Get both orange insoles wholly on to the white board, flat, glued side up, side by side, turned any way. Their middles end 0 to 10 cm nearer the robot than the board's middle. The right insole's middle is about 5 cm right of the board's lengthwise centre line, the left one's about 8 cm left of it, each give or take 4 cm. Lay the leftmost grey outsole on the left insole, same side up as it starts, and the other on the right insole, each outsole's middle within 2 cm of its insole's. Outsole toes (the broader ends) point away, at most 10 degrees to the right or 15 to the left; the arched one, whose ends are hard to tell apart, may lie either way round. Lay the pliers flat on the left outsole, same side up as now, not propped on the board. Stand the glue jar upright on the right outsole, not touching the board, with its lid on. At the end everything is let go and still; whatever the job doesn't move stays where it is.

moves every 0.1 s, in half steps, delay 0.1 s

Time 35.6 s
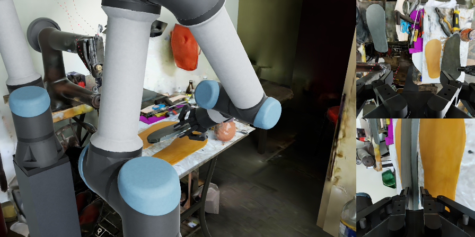C524 R499627507433560544546580462020 L470542576500600500575500433085

R470506448504504505490
R483502470
R491500487
R496498493
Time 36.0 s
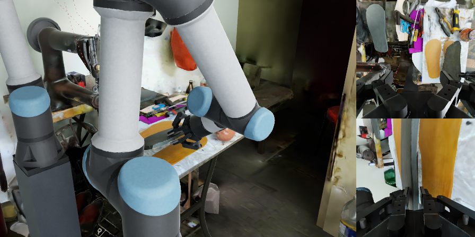C524 R496628501432558546544582463020 L470542576500600500575500433085

hold
hold
hold
hold
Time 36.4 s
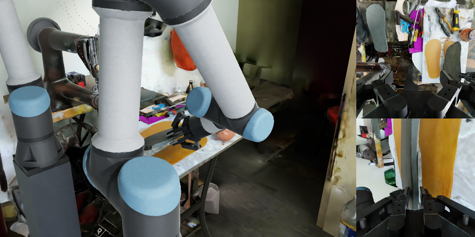C524 R496628500432557546544582463020 L470542576500600500575500433085

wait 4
R508508498
R518516496504500498490
R526524494
R528526493
R523532493
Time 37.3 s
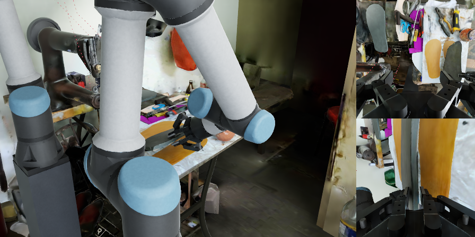C524 R498630500432557547544582464020 L470542576500600500575500433085

R517538494
R511532495
R508536494501502497490
R506538490501504497490
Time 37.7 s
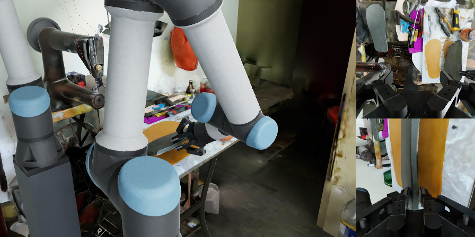C524 R500633499433557547544582464020 L470542576500600500575500433085

R507542488503506496490
R506534490501506497514
R503524492502504499514
R502514495500502500514
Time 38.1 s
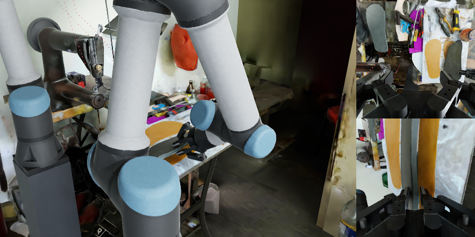C524 R500637498435557550545582464020 L470542576500600500575500433085

R500510496500502500514
R500508496498500501511
R499506498
R499504498
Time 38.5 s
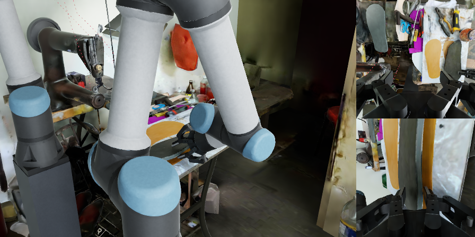C524 R501638498435557550544582464034 L470542576500600500575500433085

hold
hold
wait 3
R511496495
R520496486
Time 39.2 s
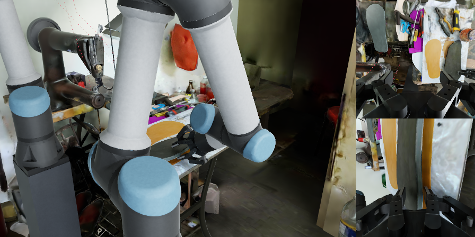C524 R500639498434557549544582463034 L470542576500600500575500433085

R528494480
R535494476
R538494473
R540494472
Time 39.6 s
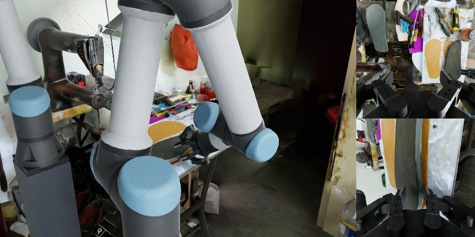C524 R504638495434557549544582463034 L470542576500600500575500433085

R533494477
R525482483501500497512
R517472489501500497512
R512462492502500499512
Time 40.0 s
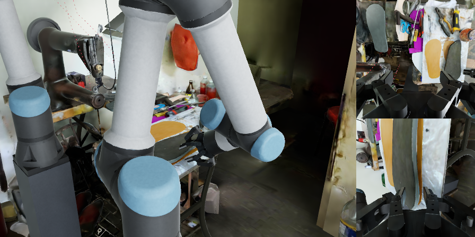C524 R507637493434557549544582463034 L470542576500600500575500433085

R509456496502500499512
R507452496
R505450497
R505460497
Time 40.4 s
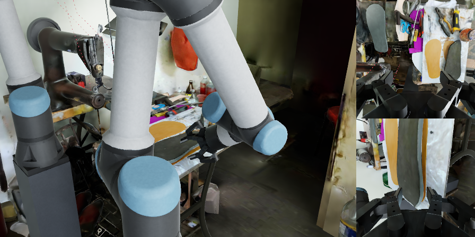C524 R508633492434557549544582464046 L470542576500600500575500433085

R505458497
R505458497
R505454497
R505452497
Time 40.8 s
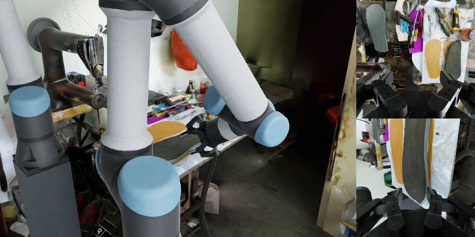C524 R508627492434557549544582464046 L470542576500600500575500433085

R505450497
R504450498
R504460498
R504460498
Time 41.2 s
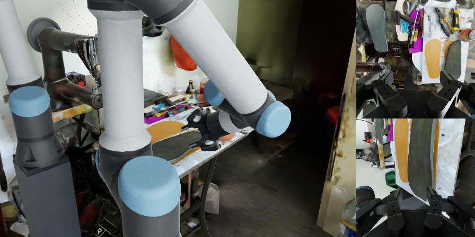C524 R508621491434557549544582464046 L470542576500600500575500433085

R504458498
R505456497
R505452497
R506450499
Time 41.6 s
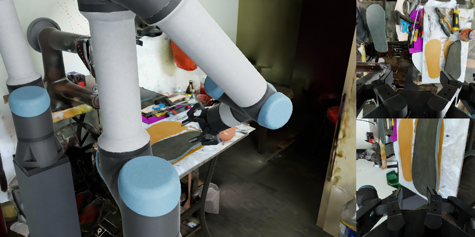C524 R509616491434557549544582464046 L470542576500600500575500433085

R506450499
R504460500
R504472498
R502482499
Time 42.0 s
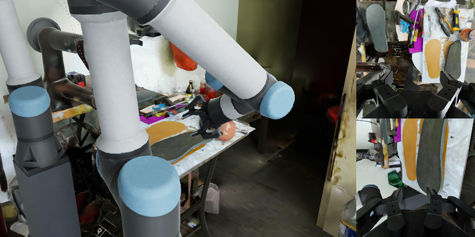C524 R509611491434557549544582464046 L470542576500600500575500433085

R502490499
R502494499
R502496499
hold
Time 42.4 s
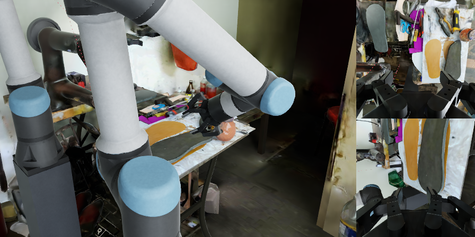C524 R509610491434557549544582464046 L470542576500600500575500433085

hold
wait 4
R502502504
R506502513496500497500
R511504528494498496500
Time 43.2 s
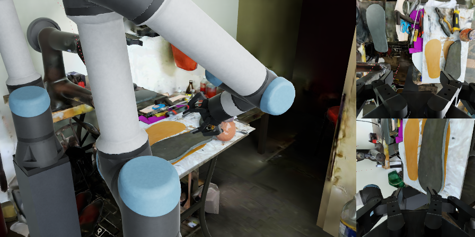C524 R509610491435557550545582464046 L470542576500600500575500433085

R518508547488498495500
R523512569485496492500
R526516594481498489500
R526520621480498486500
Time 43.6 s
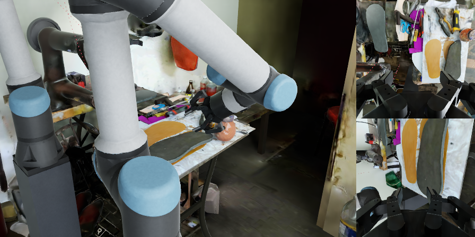C524 R512611497436561546547579461046 L470542576500600500575500433085

R519524649479498484500
R510530675480500481500
R493536699481502480500
R473542722484506481500
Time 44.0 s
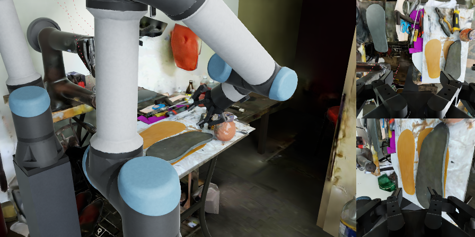C524 R515613515441570540553571454046 L470542576500600500575500433085

R447546742489508481500
R448538690491508487500
R423540698496510487500
R397544704499512489500
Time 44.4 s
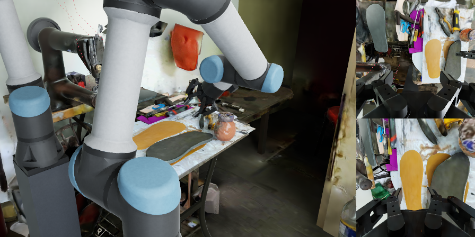C524 R510618541447576538557565449046 L470542576500600500575500433085

R364550722502514490500
R384542677503512492500
R358544679505512496500
R334546675508514498500
